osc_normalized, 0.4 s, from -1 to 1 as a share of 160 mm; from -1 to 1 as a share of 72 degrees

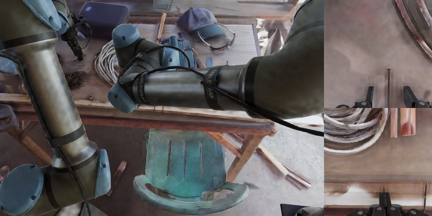R 392 187 52, 0 1 -100, 1 -100 -1, 1. L 663 533 18, 0 0 -100, -73 -69 0, 43. Camera -108 0 759, 56 11 -82, 11 -99 -5

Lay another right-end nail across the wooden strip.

[0.001, 0.000, -0.004, 0.000, 0.000, 0.000, 1.00, 0.001, 0.001, -0.006, 0.000, 0.000, 0.000, 0.00]
